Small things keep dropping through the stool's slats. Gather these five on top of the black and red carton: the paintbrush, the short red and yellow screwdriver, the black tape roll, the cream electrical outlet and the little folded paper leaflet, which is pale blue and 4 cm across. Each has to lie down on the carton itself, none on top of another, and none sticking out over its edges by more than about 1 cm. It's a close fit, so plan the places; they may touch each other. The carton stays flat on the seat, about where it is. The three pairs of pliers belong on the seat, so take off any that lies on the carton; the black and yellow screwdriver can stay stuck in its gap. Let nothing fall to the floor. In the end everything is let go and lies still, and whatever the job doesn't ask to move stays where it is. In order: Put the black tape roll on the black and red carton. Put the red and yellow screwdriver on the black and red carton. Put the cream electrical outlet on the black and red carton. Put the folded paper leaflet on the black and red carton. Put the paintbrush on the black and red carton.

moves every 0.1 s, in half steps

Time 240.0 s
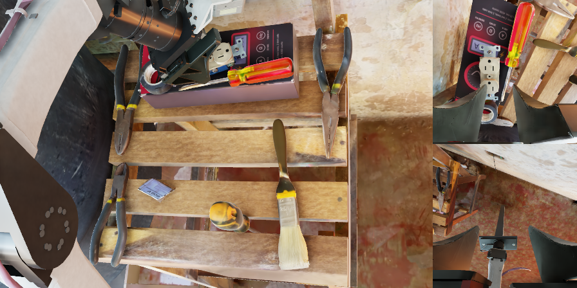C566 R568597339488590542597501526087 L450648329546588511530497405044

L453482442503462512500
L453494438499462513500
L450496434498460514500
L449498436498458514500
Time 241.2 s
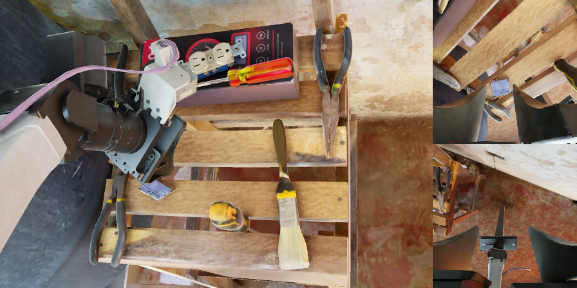C566 R568597339488590542597501526087 L430657297523595519574496433044

L472500475502474510500
L475502478503478508500
L476504476501480507500
L477500483503482508500
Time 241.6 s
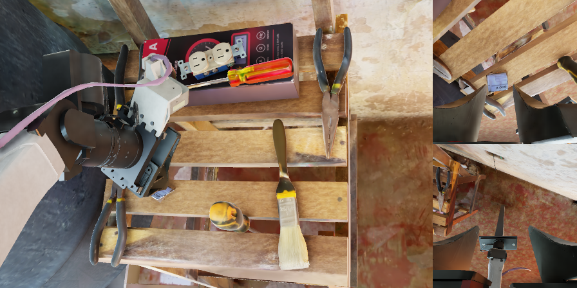C566 R568597339488590542597501526087 L427660293519596519579496439044

L481498487503484508500
L482496490503484508500
L482496490504486506500
L482496490504486506500
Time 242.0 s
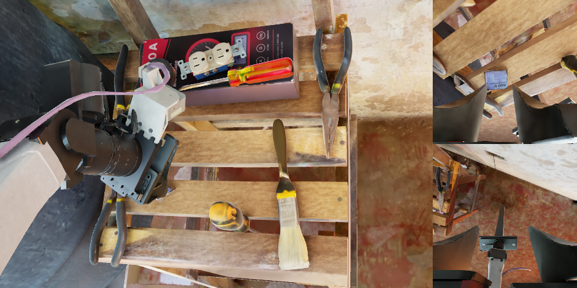C566 R568597339488590542597501526087 L425662290517597519582496443044

L482494490504486506500
L486492496506488507500
L487488499506490507500
L490486502507492505500
